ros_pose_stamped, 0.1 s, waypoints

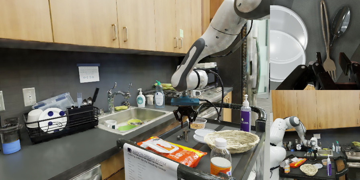R 602 39 51, -1 0 -100, 74 68 -1, 37. Camera -110 636 377, 92 -39 -12, -39 -92 -6
pose: {position: {x: 0.6020, y: 0.0390, z: 0.0514}, orientation: {x: -0.402, y: -0.916, z: 0.002, w: 0.002}}
gripper: {position: 0.0367}

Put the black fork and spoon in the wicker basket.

pose: {position: {x: 0.6046, y: 0.0415, z: 0.0287}, orientation: {x: -0.398, y: -0.918, z: 0.003, w: 0.002}}
gripper: {position: 0.0361}
